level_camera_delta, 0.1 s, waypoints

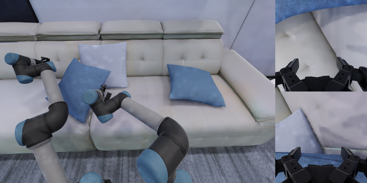R -252 684 696, -2 67 75, -40 68 -62, 85. L -723 619 942, 17 69 70, -44 69 -57, 81. Camera 850, 0 69 73, 100 0 0

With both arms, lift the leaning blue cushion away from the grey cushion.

R502510508501501500501 L514524507496505494501
